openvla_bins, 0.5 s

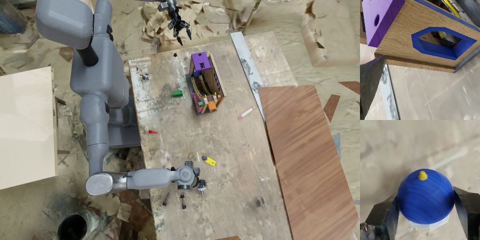R 130 404 971, 38 48 79, 93 -19 -33, 51. L 41 -501 1025, 44 85 29, -61 4 79, 87. Camera 1088, 1 -26 -96

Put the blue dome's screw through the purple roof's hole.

144 77 112 138 131 114 28 128 128 128 128 128 128 252
